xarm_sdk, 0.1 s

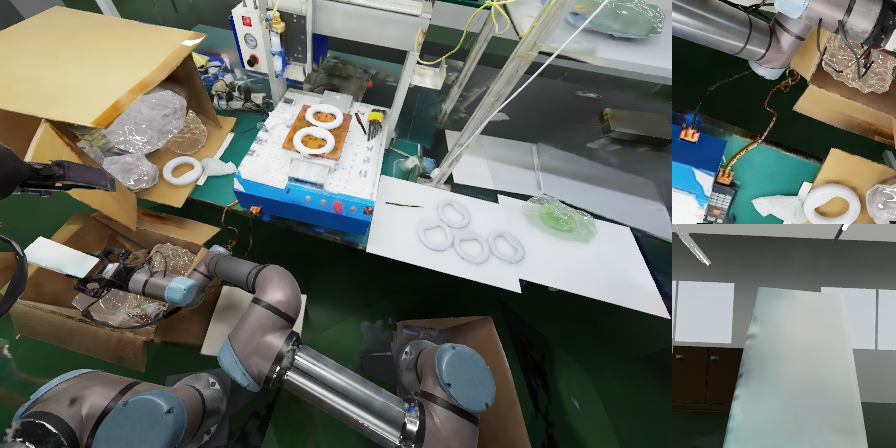R 388 639 71, 34 94 5, 94 -35 2, 60. L 368 358 424, 49 -2 -87, 1 100 -2, 88. Camera 73 -1 760, 48 -13 -87, -13 -99 8
right.set_servo_cartesian([388.4, 638.6, 71.5, 21.6, -86.8, -131.8])
right.set_gripper_position(586)
left.set_servo_cartesian([368.0, 358.4, 424.0, -178.9, 29.3, -179.9])
left.set_gripper_position(850)

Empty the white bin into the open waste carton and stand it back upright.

right.set_servo_cartesian([383.7, 626.0, 87.8, 7.8, -81.9, -118.1])
right.set_gripper_position(200)
